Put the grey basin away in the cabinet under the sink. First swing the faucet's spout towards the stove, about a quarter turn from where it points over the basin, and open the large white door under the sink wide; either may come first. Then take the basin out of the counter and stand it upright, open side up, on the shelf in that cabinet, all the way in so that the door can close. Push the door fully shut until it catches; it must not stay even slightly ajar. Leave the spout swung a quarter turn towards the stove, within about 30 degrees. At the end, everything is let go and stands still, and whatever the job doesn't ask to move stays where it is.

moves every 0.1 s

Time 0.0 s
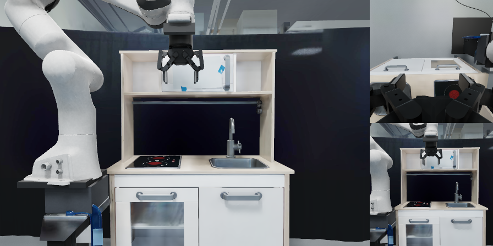C501 R497477443500600501400500502085e378395444

R508513502502506502494
R515525503504512504494
R518530504505514505495
R523540505507516507494
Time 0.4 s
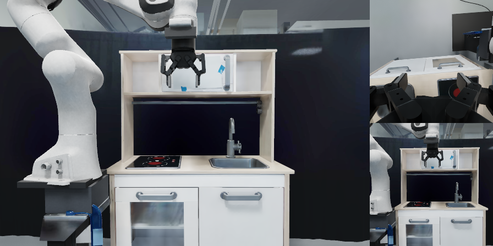C501 R500481444499600503401498511079e383393444

R526545505508518508494
R524539504507517508494
R526539504508518508494
R528539505508519508495
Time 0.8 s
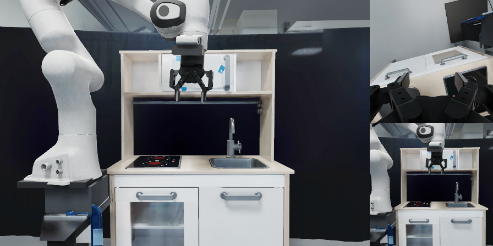C501 R505493446493599509404491526070e397388444

R526533504507517507495
R527536504507518507494
R529539504508519507494
R526534503507517506494
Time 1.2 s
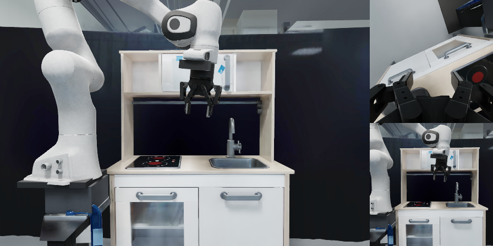C501 R512502447490598517410484541062e411387443

R526537503507518507494
R528540504508520508494
R525535504507517507495
R527538503507518507494
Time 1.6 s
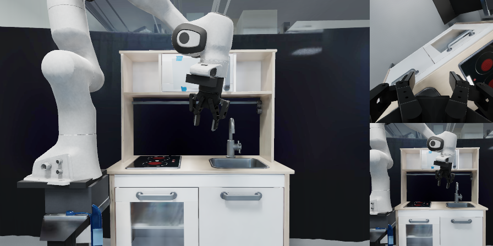C501 R518512449487596525419475554056e425387443

R529541503507519507494
R526536503506517506494
R527539503507518507494
R529541504507519507495
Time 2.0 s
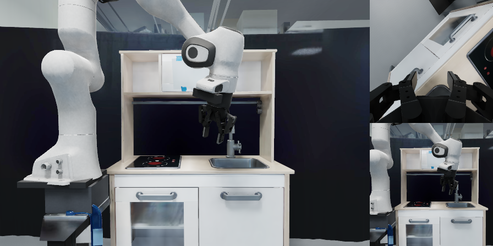C501 R524522450487594533431468564047e438390442

R526536503506517506495
R527539502506518507494
R529541503507519507494
R526536503506517506494
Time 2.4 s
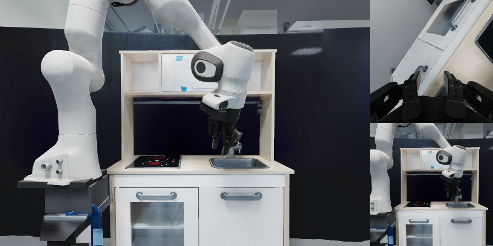C501 R530532452487591540444460573039e451395441

R527540503507518506494
R529542504507519507494
R526537504506517506495
R527540505506518506495
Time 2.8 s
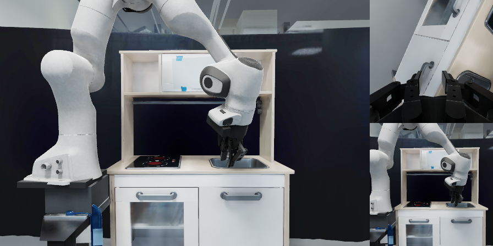C501 R536542452489587547459453578033e462402440

R528542508507519507500
R525537508507517506495
R524541510507518506500
R523541511507518506500
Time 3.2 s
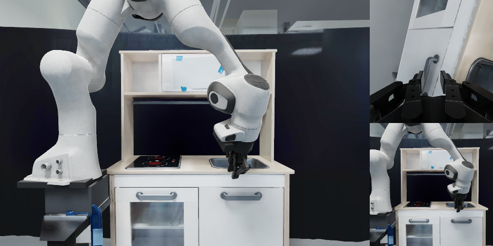C501 R542552454492584554476446581028e471409438

R520539512506517505500
R516529509505512504500
R513525508504511503500
R513520508504511503500
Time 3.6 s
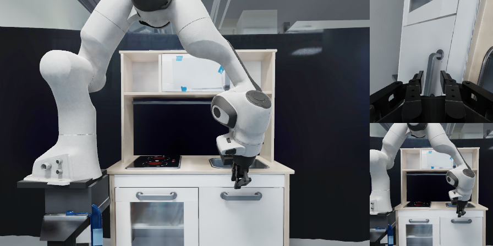C501 R545560457495582558487442581028e477416437

R512518508504510502500
R510518508504509502500
R509517507503508502500
R508516506503508502500
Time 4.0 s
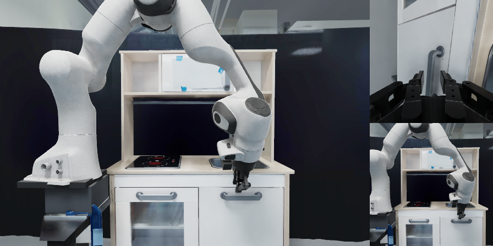C501 R546564459497580560493440580028e479419437

R508515505503508502500
R508514505503507502500
R508514505503507501500
R508512504502506501500
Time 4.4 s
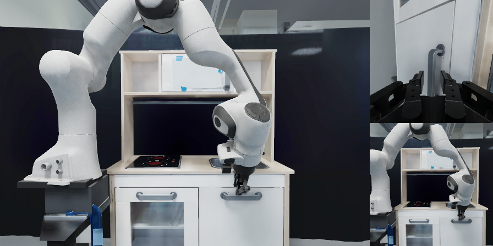C501 R547567460498579561497439579028e481421436

R507510503502505501500
R506508502501504500500
R506506502501504500500
R505505502501504500500
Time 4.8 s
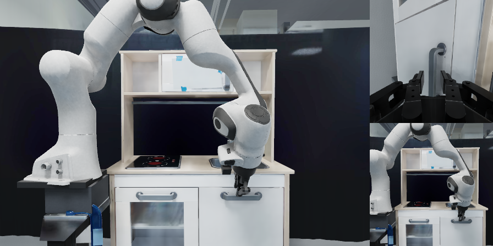C501 R547568461499579561498439579028e481422436

R505505502502503500500
R504505501
R503504500
R502503499
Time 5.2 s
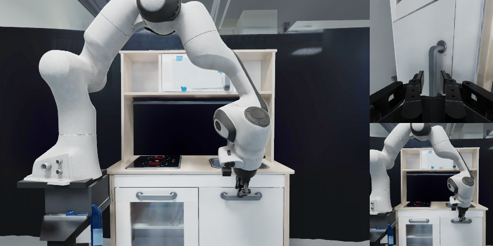C501 R548569461500578562501438578028e482423435

hold
hold
R499498501
R499498501
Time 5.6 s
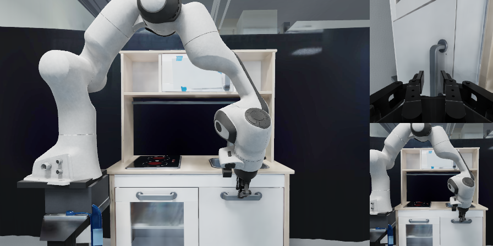C501 R549569461500578562501438578028e482424435

R499498501
R499498500
R499498500
R499498500
R499498500
R499498500
R499506506
R499512511
R499516514
R499520514
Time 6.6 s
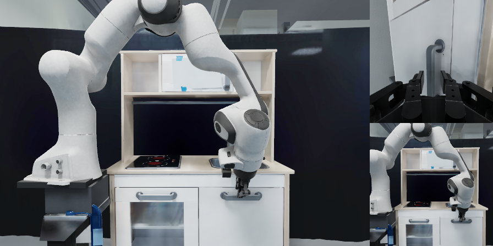C501 R549570464500578563501437578028e483424435

R499521512
R500520510
R502518508
R503516507
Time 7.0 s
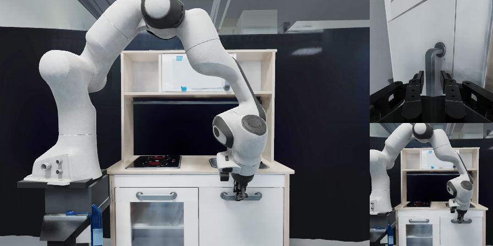C501 R548574467500578563501437578028e484427436

R504516507
R504515507
R503515506
R503513504
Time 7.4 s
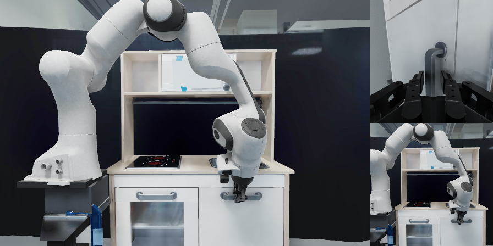C501 R548576468500578563501437578028e485428437

R503511503
R503509501
R503508501
R503507501499500499472
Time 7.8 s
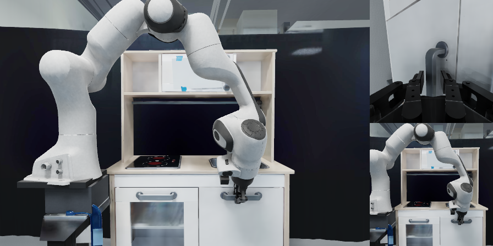C501 R548577468500578563501437578028e486429437

R502507501499500500472
R501505501499500500473
R501504502499500500484
R501504502499500500483
R501504502499500500483
R501504502
R501504502
R501504502
R501504502
R501504502
R501504502
R501504502
R501504502
R501504502
R501504502
R501504502
R501504502
R501504502
R501504502
R501504502
R501504502
R501504502
R501504498499497500490
R502504494499495500490
R503504488499490500490
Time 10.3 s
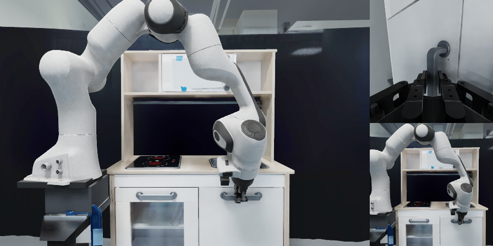C501 R548577468500578562500438578017e486430437

R504504481499486500490
R507504471499480500490
R511504461499476500490
R515503452498472500490
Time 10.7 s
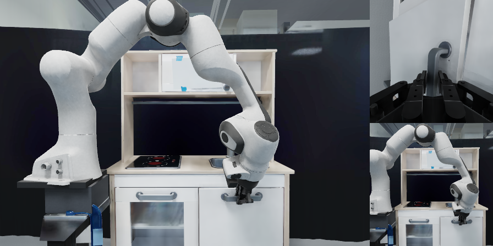C501 R549578464490578562488437577018e488433436

R519503448498471500490
R522503454499470500490
R522503461500469500490
R524503464500470501514
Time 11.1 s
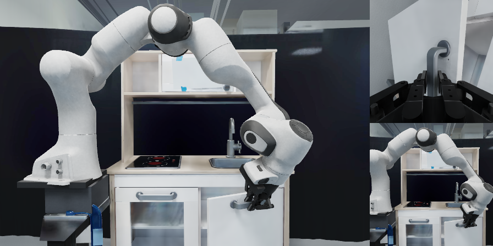C501 R555578451474579556466438571017e491441434

R527503465500470501505
R528501469500472501510
R527500470500474502500
R521492469498482502500
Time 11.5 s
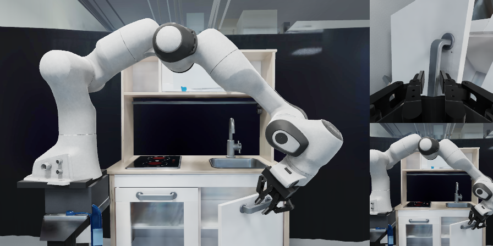C501 R564577446461578549447438558026e494453433

R516485467497490502500
R507474470491495497495
R499465474485497493495
R490459482480498488489
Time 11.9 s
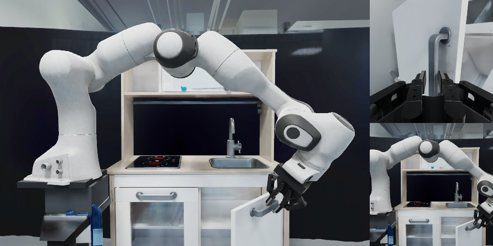C501 R571574441465583543441445559021e494455434

R481453489477498486494
R462454498476498486489
R447458503476499486494
R433469506477500488489
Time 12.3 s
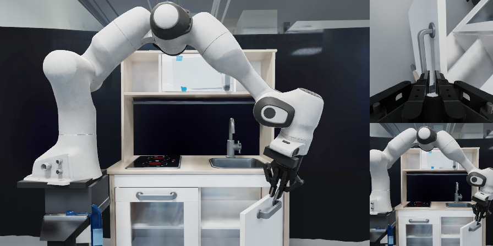C501 R571565444483595525432470567010e488434443

R425478507479501490494
R426485506482501491494
R432496505482501490500
R438505503482501489500
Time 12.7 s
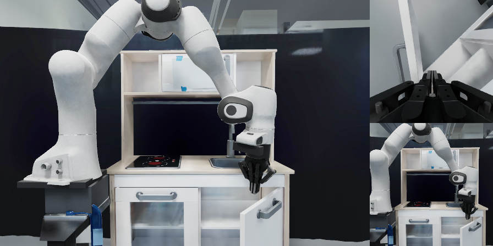C501 R556565449497600508429492570004e479419453

R452504499486501492500
R466514496489501494490
R481522491490501495497
R490518487493501497497
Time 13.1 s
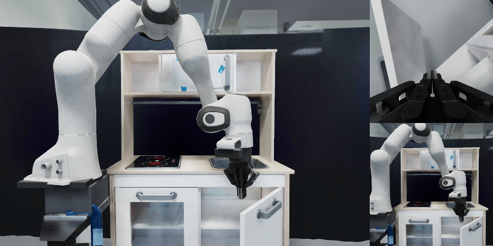C501 R548570451505600498429505570002e477419459

R503517476494497498500
R514514468495493499500
R516508470496493499500
R524504466498489500499
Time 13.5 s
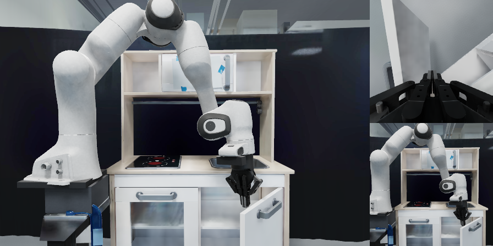C501 R551575445508600494426510566002e480423459

R528501463499485500499
R522500470499487501499
R524500471500483502499
R527501472500479502499
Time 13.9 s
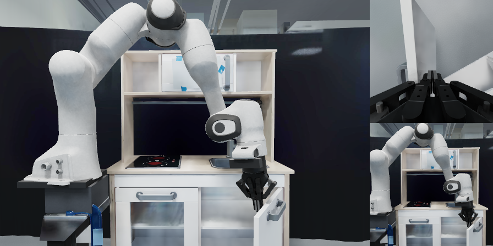C501 R559574436510599494417512554002e483426452

R532501473500475503499
R537501472500473503499
R538501475500474502499
R536502479500477502499
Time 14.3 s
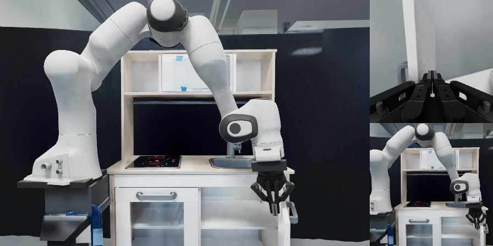C501 R570574430511599497405511530002e486430444

R531502483500481502499
R519502488500487502499
R515502491499489502499
R512501492499490503499
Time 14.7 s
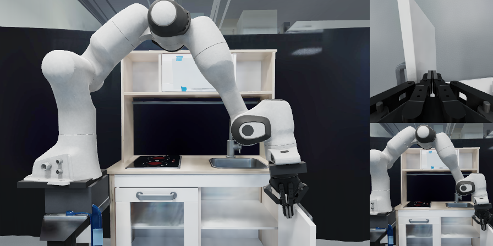C501 R577575427512599499402512517002e488434440

R511500492499490503499
R510499491499491503499
R509498490499492502499
R508499489499493502499
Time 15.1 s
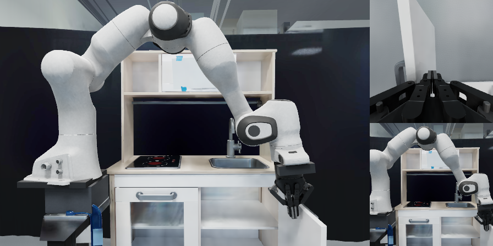C501 R581575427512599500401512509002e489436438

R507499490499493502499
R507499490499493503499
R504498490499495503499
R501498491499497503499
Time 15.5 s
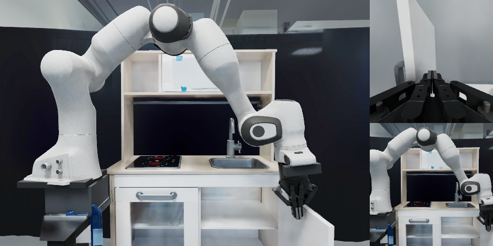C501 R584575426512599500401512504002e490438437

R499498491499498502499
R497498492499498503499
R497498492499498503499
R497497492499498502499
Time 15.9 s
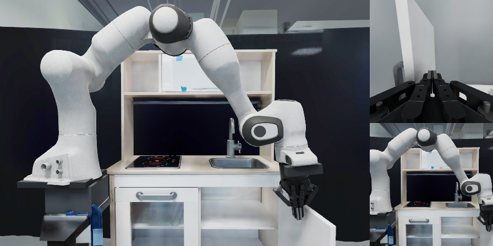C501 R584576426511599500401511503002e490438437

R498497493
R498498495
R498498498
R498498501
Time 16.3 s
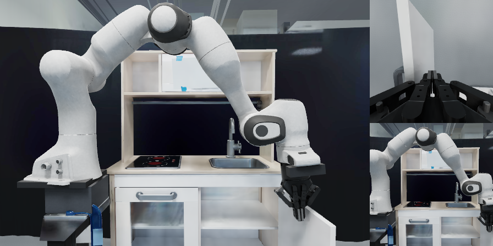C501 R583575424510599500401510501002e490438435

R499498503
R499498503
R499498501
R499498500
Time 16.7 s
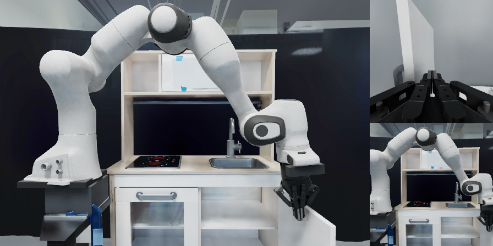C501 R583575425510599500401510502002e490438435

R499498499
R499498499
R499498499
R498498499
R498499499
R498499500
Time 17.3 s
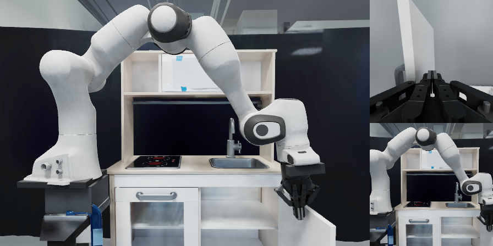C501 R584575424510599500401510502002e490438434

R498500500
R498500500
R491486511508500503499
R484472523516499505499
R479458533523498505499
R477448538528497504499
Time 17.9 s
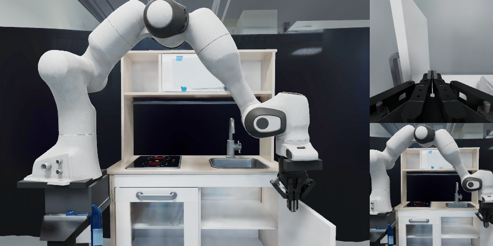C501 R580569431504599512400504503002e487434431

R477445541530497503499
R477447544531497502499
R482452550531498501499
R487455554531499499499
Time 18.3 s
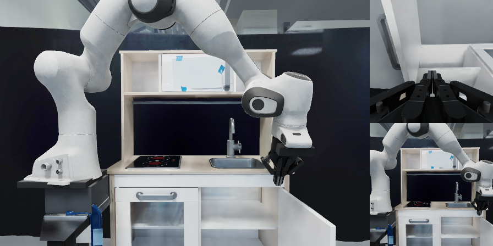C501 R573553443498592539400497501002e480425422

R492457558530499498499
R495457559531500497499
R497456559531500496499
R499455557531501496499
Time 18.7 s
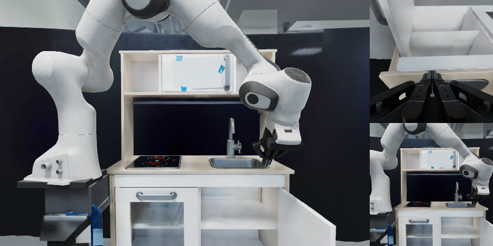C501 R570541461496578563400495499002e477422418

R500454556531502495499
R501453555531502495499
R502453555531502495499
R503453555532503495499
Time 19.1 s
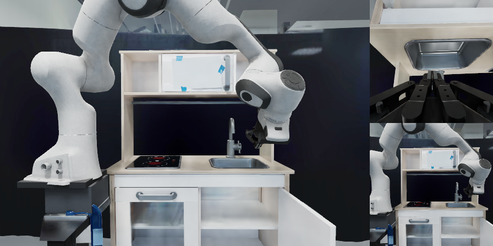C501 R568528479496558581400495498002e475421414

R506459550530503495499
R508465545527504495499
R510469542525504496499
R512477528520504496499
